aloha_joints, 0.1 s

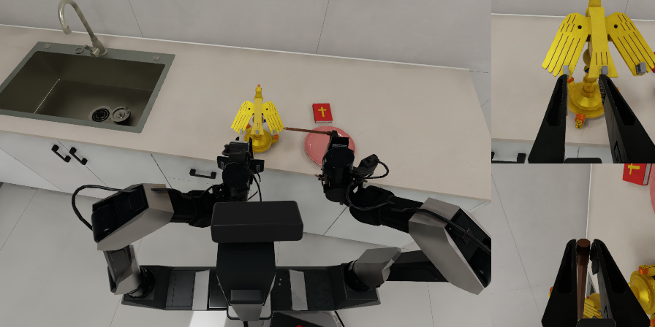R joints 41 79 -35 -27 -49 103, 319 -244 184, 96 -19 -19, -19 4 -98, 11. L joints -66 107 -57 -46 60 -2, 305 3 189, 99 -13 -7, -13 -99 -1, 29. Camera -115 -7 798, 50 1 -87, -2 -100 -2
[-1.158, 1.876, -1.003, -0.810, 1.052, -0.037, 0.27, 0.708, 1.374, -0.619, -0.474, -0.853, 1.793, 0.10]

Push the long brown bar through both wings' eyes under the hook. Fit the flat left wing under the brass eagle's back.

[-1.088, 1.815, -0.805, -0.975, 0.845, -0.005, 0.45, 0.708, 1.374, -0.619, -0.474, -0.853, 1.793, 0.00]
